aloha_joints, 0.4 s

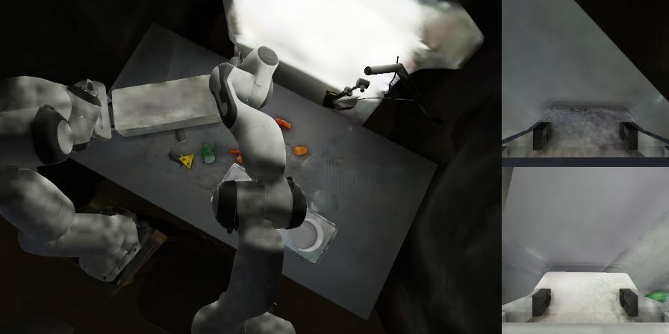R joints 18 57 14 -74 16 124 114, 611 143 72, -26 34 -90, -80 -60 0, 78. L joints 27 18 7 -146 -63 152 8, 351 474 59, 24 -30 -92, 77 63 0, 77. Camera 212 -154 1340, 16 9 -98, 48 -88 0
[0.475, 0.317, 0.121, -2.545, -1.094, 2.648, 0.146, 0.99, 0.317, 0.987, 0.237, -1.299, 0.283, 2.162, 1.992, 1.00]

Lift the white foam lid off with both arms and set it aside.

[0.484, 0.381, 0.093, -2.497, -1.165, 2.632, 0.216, 0.99, 0.339, 1.074, 0.231, -1.218, 0.268, 2.165, 1.982, 1.00]
